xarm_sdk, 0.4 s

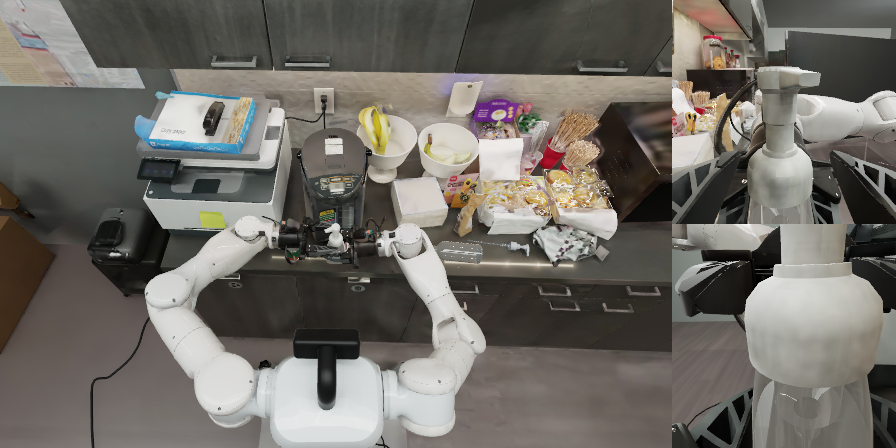R 463 29 139, -2 98 -19, 100 2 1, 38. L 461 0 205, -6 -100 1, -100 6 0, 62. Camera -174 -25 1209, 57 2 -82, 2 -100 -1
right.set_servo_cartesian([463.4, 29.4, 138.8, 176.4, -78.8, 94.6])
right.set_gripper_position(368)
left.set_servo_cartesian([461.1, 0.3, 204.9, 23.7, -89.6, 63.0])
left.set_gripper_position(603)

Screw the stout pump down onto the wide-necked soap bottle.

right.set_servo_cartesian([473.9, 29.7, 140.5, 174.0, -78.6, 80.4])
right.set_gripper_position(267)
left.set_servo_cartesian([462.4, -4.0, 203.9, 42.1, -89.7, 61.5])
left.set_gripper_position(611)
